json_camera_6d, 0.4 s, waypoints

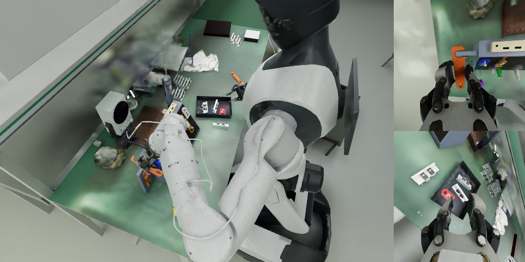R 185 -190 1252, -82 41 40, -45 -89 0, 35. L -200 124 828, -49 49 73, 36 -65 67, 25. Camera 995, 0 -62 -79
{"right": {"position": [0.185, -0.190, 1.252], "rotation": [-0.359, 0.180, -0.916, -0.450, -0.893, 0.001], "gripper": 0.035}, "left": {"position": [-0.200, 0.124, 0.828], "rotation": [-0.797, -0.587, -0.144, 0.356, -0.648, 0.673], "gripper": 0.025}}

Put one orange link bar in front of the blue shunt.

{"right": {"position": [0.185, -0.190, 1.252], "rotation": [-0.360, 0.180, -0.916, -0.450, -0.893, 0.001], "gripper": 0.035}, "left": {"position": [-0.132, 0.093, 0.921], "rotation": [-0.537, -0.700, -0.471, 0.346, -0.692, 0.634], "gripper": 0.000}}
